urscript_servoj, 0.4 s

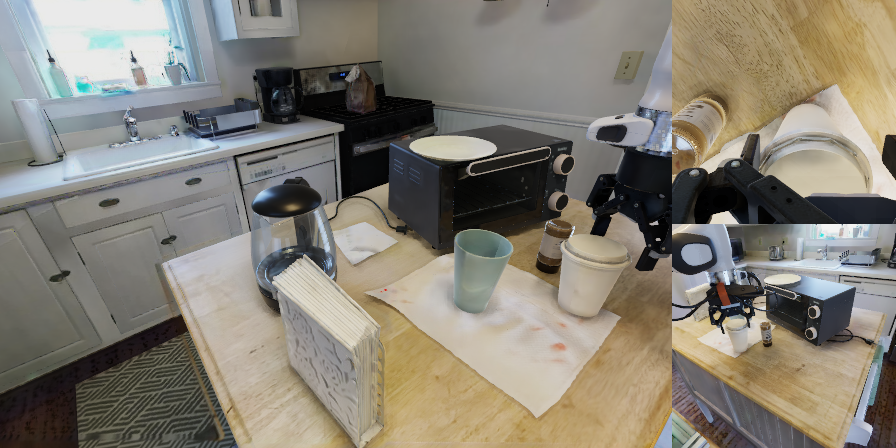R joints 9 -13 -29 -159 -12 148 -62, 366 -115 112, 1 0 -100, -80 60 -1, 88. Camera 297 484 422, 70 -53 -48, -62 -78 -6
servoj([0.1617, -0.2300, -0.5051, -2.7809, -0.2012, 2.5806, -1.0853])
rq_move(0)

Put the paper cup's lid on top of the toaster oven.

servoj([0.1624, -0.2056, -0.4961, -2.7668, -0.1894, 2.5728, -1.0844])
